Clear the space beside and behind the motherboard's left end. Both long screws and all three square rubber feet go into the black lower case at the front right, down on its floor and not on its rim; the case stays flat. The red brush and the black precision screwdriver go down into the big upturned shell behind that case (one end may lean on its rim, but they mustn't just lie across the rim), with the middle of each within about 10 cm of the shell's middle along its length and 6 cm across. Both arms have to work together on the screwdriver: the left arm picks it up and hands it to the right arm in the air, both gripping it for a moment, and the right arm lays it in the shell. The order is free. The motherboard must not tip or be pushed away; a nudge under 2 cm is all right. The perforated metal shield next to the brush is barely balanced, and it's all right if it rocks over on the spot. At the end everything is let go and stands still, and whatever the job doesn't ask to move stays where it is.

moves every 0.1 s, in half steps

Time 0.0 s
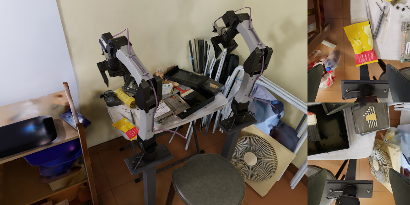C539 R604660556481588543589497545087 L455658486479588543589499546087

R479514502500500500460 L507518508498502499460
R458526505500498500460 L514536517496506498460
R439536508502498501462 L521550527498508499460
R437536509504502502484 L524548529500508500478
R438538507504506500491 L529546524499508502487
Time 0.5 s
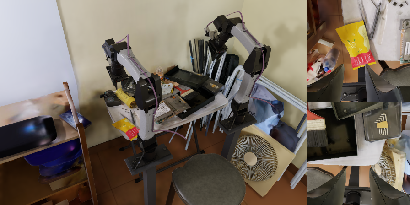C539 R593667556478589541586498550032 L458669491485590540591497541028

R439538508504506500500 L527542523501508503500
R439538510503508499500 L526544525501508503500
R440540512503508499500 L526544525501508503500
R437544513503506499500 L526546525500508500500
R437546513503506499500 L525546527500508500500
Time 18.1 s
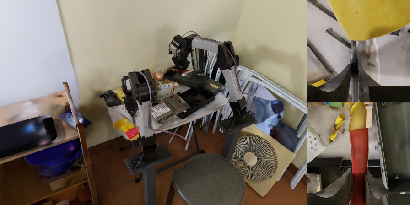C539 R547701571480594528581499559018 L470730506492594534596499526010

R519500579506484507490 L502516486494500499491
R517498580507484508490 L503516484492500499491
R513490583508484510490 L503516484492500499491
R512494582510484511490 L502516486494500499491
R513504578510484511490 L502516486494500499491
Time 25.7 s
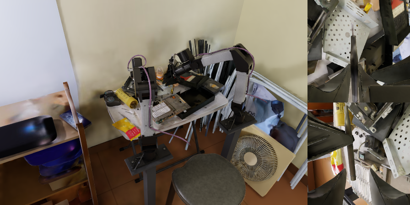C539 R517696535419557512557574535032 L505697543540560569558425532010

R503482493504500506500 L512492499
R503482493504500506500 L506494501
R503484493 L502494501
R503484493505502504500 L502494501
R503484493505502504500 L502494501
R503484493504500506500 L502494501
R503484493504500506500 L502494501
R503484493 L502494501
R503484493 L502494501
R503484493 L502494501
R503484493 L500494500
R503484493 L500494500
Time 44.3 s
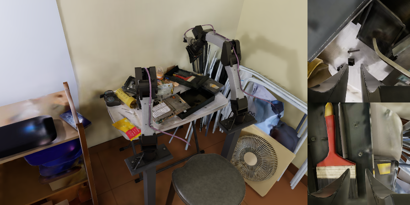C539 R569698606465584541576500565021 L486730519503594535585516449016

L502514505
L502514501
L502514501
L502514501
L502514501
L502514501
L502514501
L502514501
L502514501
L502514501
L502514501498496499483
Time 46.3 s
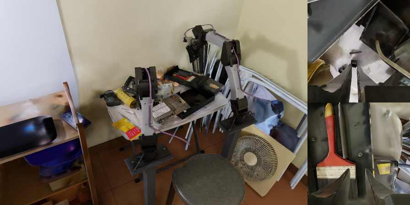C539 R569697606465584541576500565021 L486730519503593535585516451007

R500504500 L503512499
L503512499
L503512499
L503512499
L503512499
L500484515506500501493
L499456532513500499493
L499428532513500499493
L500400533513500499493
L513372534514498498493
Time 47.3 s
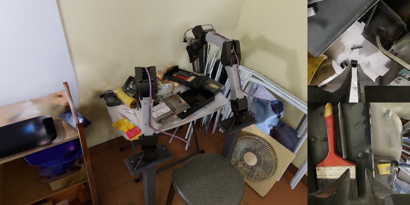C539 R569698606465584541576500565021 L486726519503595532586514451007

L523352537516496494493
L544358539519494493493
L563378539519496493493
L581410530515496491493
L584432522512494492493
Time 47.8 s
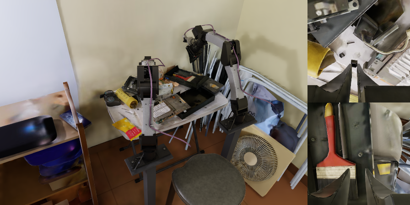C539 R569698606465584541576500565021 L496710523506594533587511452007

L585448521510492492493
L588456520508490493493
L588464520506490492493
L588474520504490491493
L587480517501490492493
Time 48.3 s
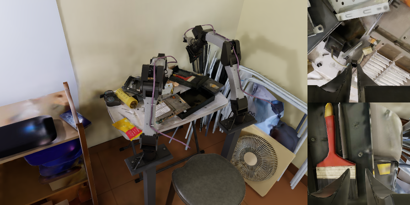C539 R569698606465584541576500565021 L514707524509594533589507454007

L587480517501490492493
L588478520504490491493
L588476520504490491493
L588476518504490491493
L590478519504490491493
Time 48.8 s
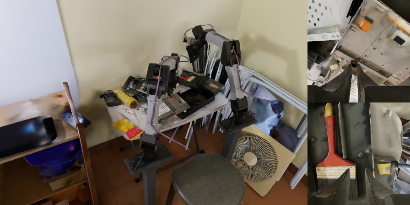C539 R569698606465584541576500565021 L531707526511595531590503457007

L591478517502490490493
L591478517502490490493
L591480517502490490493
L592480515502490490493
L592480515502490490493
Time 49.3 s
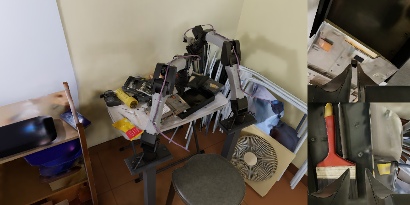C539 R569698606465584541576500565021 L548708527514595528592498460007

L592480515502490490493
L590488514502490490493
L588496513502492490493
L578516511502492490493
L568532509502492490493
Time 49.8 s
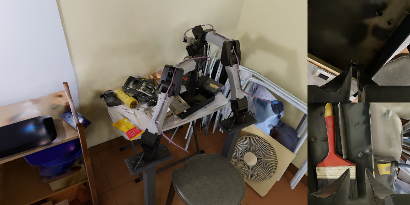C539 R569698606465584541576500565021 L564712528517595527593494464007

L552546512502492490493
L536556507500492491493
L519544497496496494493
L512546492495498496493
L511540496
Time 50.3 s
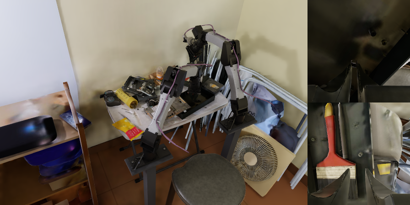C539 R569698606465584541576500565021 L568723530519594529594491468007

L511540496
L509526495
L509522495
L509518495
L509518495
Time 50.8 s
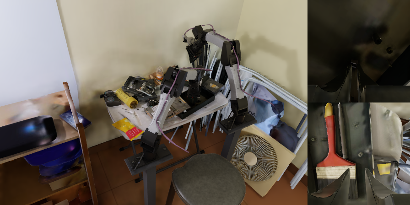C539 R569698606465584541576500565021 L568728530519594529594491468007

L506516492
L505522489
L504526486
L500532485
L500534485
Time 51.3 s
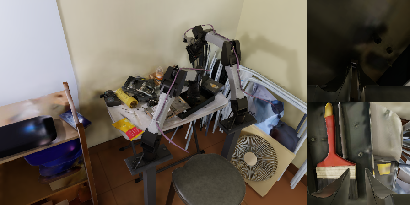C539 R569698606465584541576500565021 L568728530520593531594490468007

L500534485493500501493
L500534485493500501493
L500534485493502501493
L500534485491502500493
L500534485491500500493
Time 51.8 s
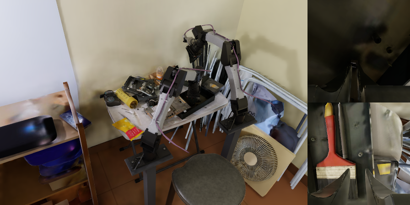C539 R569698606465584541576500565021 L568728530521593532594490468007

L503534484491502500493
L503534484490502502493
L503534484491502500493
L502534486491502500493
L500534485491502500493
L512492499497502497514
L523452512503502493511
L524430515505500494509
L527410523509498491500
L515392520507486490500
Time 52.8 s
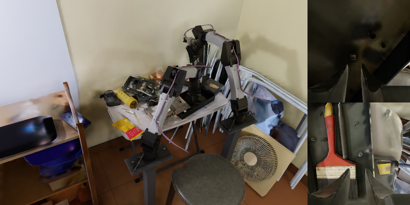C539 R569698606465584541576500565021 L569722530520593530595490469018

L503380512501476492500
L484382511500470489482
L472392514505468489482
L444416508501468492493
L429416507506468492500
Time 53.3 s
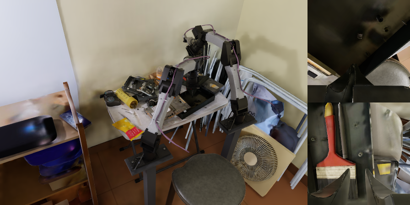C539 R569698606465584541576500565021 L563711529515596525598488487000

L423416505509468491500
L419426494508470493500
L417446489504470495500
L416462487502470496500
L416466487502470496500
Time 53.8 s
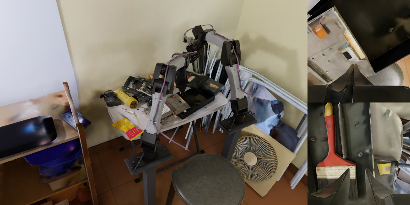C539 R569698606465584541576500565021 L545707527511596525599487507000

L417462489502470495500
L418458492504472495500
L420458493505472494500
L420462488504472495500
L421464486502474495500
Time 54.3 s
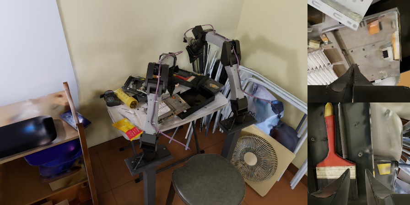C539 R569698606465584541576500565021 L527707525505597522595488528000

L422464487502474495500
L423464485502474495500
L423468481502474496500
L423470481502474496500
L425480482500474496500
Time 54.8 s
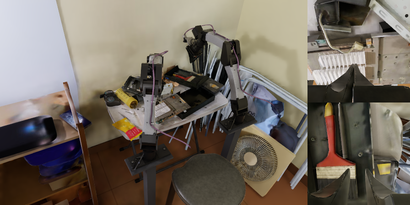C539 R569698606465584541576500565021 L509707523501598518588490546000

L429488483500474496500
L441508485500474496500
L457518487502476496500
L477508496506484496500
L487506501507486499500
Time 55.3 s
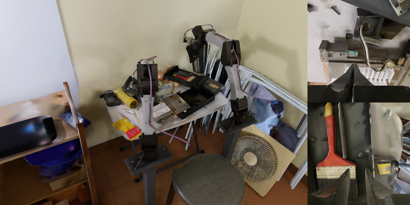C539 R569698606465584541576500565021 L497715519499599513580493560000

L490506507509488500500
L491500505509490500500
L489496506506490501500
L486496507507490503500
L485498509507492503500
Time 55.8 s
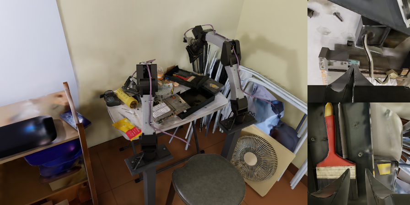C539 R569698606465584541576500565021 L496719519499599513577492564000

L485498504506494505500
L486498507506494505500
L486498507506494505500
L486498507505494504500
L484500506505494504500
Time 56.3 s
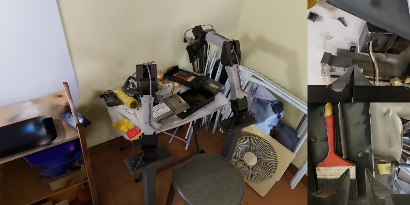C539 R569698606465584541576500565021 L495721519497599514575493566000

L488498508505496502500
L489496504
L490494502
L490492502
L490492502
L490492502
L490492502
L490492502
L490492502
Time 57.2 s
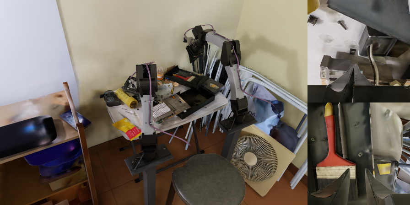C539 R569698606465584541576500565021 L494722520497599515574492567000

L492492503
L497490503
L503490503
L505490504
L505490504
L505490504
L505490504
L505490504
L505490504
L505490504
L505490504
L505490504
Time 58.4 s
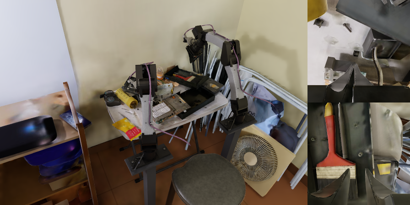C539 R569698606465584541576500565021 L493722519496599515573493567000

L503492503
L501494503
L501496503
L501496503
L501498503
L501498503
L501498503
L501498503
L504512500
L505524498
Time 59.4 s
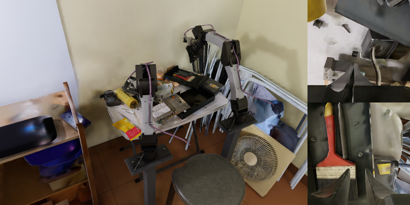C539 R569698606465584541576500565021 L493722520495599516573492567000

L506534492
L507532485
L508530488
L507528490
L507530490
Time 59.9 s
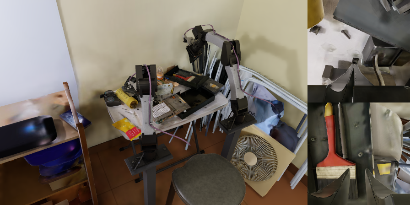C539 R569698606465584541576500565021 L493726520495598518574491567000

L508528488
L508530488494500499500
L508532488494500499500
L508532488494500499500
L508530486491500500500
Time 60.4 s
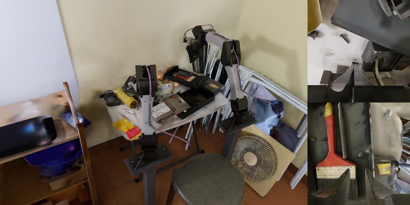C539 R569698606465584541576500565021 L493727520495598520574490567000

L507526485491500500500
L507526485491500500500
L507526485490500498500
L507526484490500498500
L507526485490500498500
L507526485490500498500
L507526485490500498500
L508526486490500498500
L508526486490500498500
L507524485492500499500
L507524485492500499500
L507526485490500498500
L507524485490500498500
L507524485492500499500
L507524485492500499500
L507524485490500498500
L507524485490500498500
L508524486492500499500
L508524486490500498500
L507524485490500498500
L507524485490500498500
L507524485490500498500
L507524485490500498500
L508524486492500499500
L507522485492500499500
L508516488494500499500
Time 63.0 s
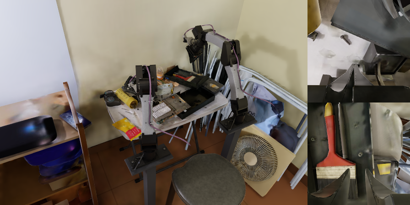C539 R569698606465584541576500565021 L493729520495598519574491567000

L507514490494500499500
L507514490
L506512492
L506512492
L506512492
L508512497
L510514502
L509514504
L509512504
L508512501
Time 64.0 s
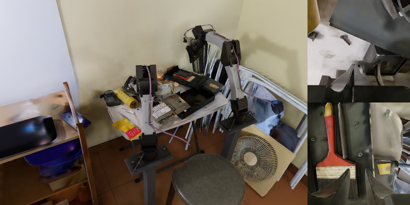C539 R569698606465584541576500565021 L493729520494598518574492567000

L508512501
L508512501
L510512502
L508512501
L508512501
L508512501
L508512501
L498512499
L488510497
L478510495
L471510491
L461510489
L453510488
L451510487
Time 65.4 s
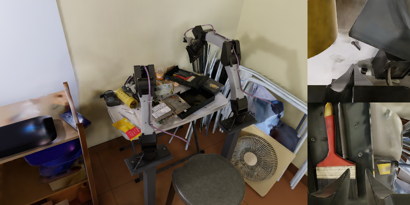C539 R569698606465584541576500565021 L488730519496598517573491567000

L457510489
L471508491
L481508494
L494482513506502501500
L500456529513500501500
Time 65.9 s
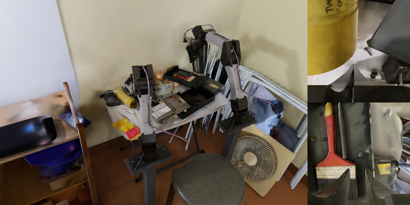C539 R569698606465584541576500565021 L485730518496598517574492567000

L501438527513500501522
L501420527514500502522
L513426521510512502516
L524434515506522505500
L530456511502534505500
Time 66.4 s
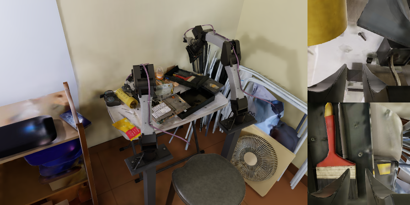C539 R569698606465584541576500565021 L488724518497599514578494563021

L532472508499540506500
L517478510502530505500
L501490513504520506500
L487500514503512508500
L484504511501508507500
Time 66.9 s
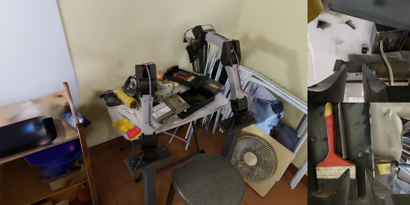C539 R569698606465584541576500565021 L492723517497599512586497550021

L483508510501502507500
L480510511501500507500
L480510511501496507500
L481510509501496507500
L481512509502496505500
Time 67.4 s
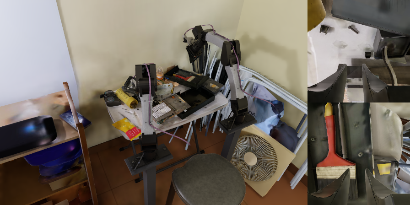C539 R569698606465584541576500565021 L491724517495599511587499550021

L481512509504496506500
L482512505502496505500
L482510501500496504500
L484508502
L486506502
L486506502
L486506502
L486506502
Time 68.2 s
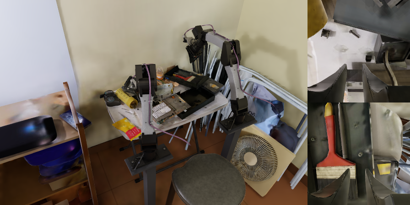C539 R569698606465584541576500565021 L490725518493599513587500550021

L486506502
L489506500
L494504499
hold
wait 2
L507502503500490489492
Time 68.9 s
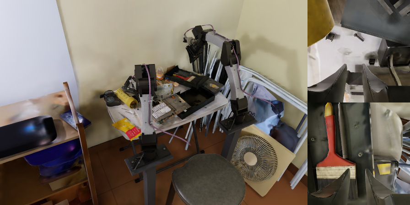C539 R569698606465584541576500565021 L488726518492599512586501551020

L515502505501482478492
L525502507501476470495
L531500509502474466500
L531498509502480470500
L531498509504488477500
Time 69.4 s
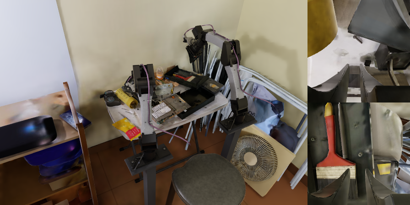C539 R569698606465584541576500565021 L489727518502599511578491562014

L531500509503492484500
L527502508503496488500
L523508504500498491500
L519510502499498493500
L517508501499498493500
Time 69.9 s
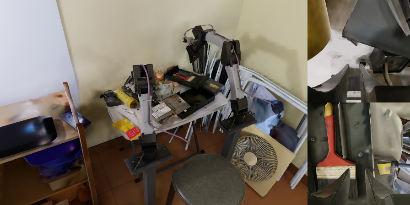C539 R569698606465584541576500565021 L490729519505599512576488564014

L517502501501500494500
L517500501501500494500
L516498503501500494500
L516498503501500494500
L516498503501500494500
L516498503501500494500
L516496503501500494500
L514496502
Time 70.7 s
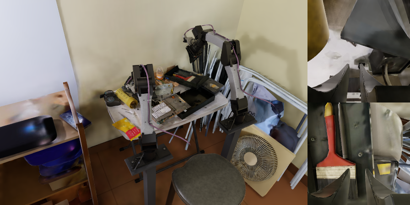C539 R569698606465584541576500565021 L491729519506599512575488565014

L513496501
L508498501
L508498501
L508498501
L508498501
L508498501
L506498501
L504498502
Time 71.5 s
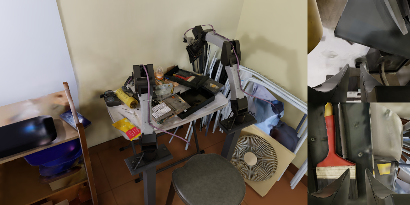C539 R569698606465584541576500565021 L492729519507599512575487565014

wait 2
L504498502
L506500501
L508500501
L508500501
L506500501
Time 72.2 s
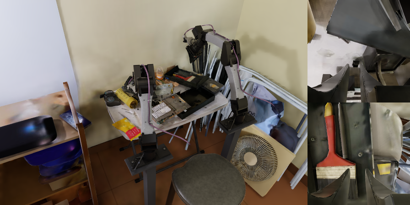C539 R569698606465584541576500565021 L494729519508599512575486564014

hold
L502506501
L502512501
L500516500
L500518496
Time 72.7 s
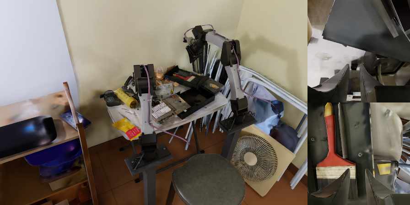C539 R569698606465584541576500565021 L494730520508599513575486564014

L500514496
L500508496
L500506496
L500506496
L500506496
L500506496
L500506496
L500506496
L500506496
L500506496
L501506492
L503506488
L503506488
L503506488
L503506488500500500486
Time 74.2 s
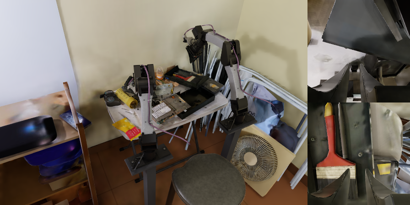C539 R569698606465584541576500565021 L494731520508599513575486564011

L503506488500500500486
L503506488498500499492
L503506488498500499492
L503506488498500499492
L503506488
L503506488
L503506488
L503506488
L503506488
L503506488
L503506488
L503506488
L497484507504500500492
L489462524513500501492
L485444519513500501492
L478426514513500501492
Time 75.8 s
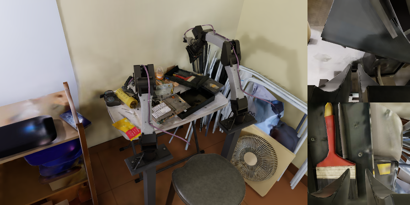C539 R569698606465584541576500565021 L494730520508599514575485564009

L481400513514506502492
L480378515518510504492
L499366526524516504492
L517366530525520503492
L540390529523520502492
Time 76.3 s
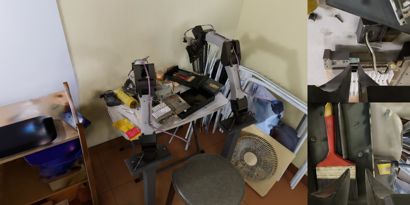C539 R569698606465584541576500565021 L494713521509598516578483560009

L561414530521522503492
L574438525519520502492
L576452525517516501492
L574462525515514500492
L574466531517512501492
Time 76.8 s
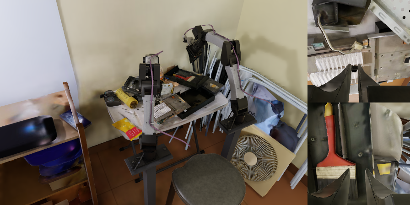C539 R569698606465584541576500565021 L511707524512597520586480546009

L573474533516510503492
L574482535514510502492
L572488535512510503492
L570490536512508503492
L570488536512508503492
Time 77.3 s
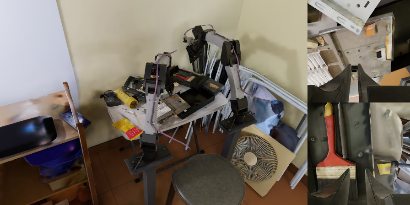C539 R569698606465584541576500565021 L529706527515596523591477536009

L571486536514508504492
L573486537514510504492
L571488536514510504492
L571488536514510502492
L570490536514510504492
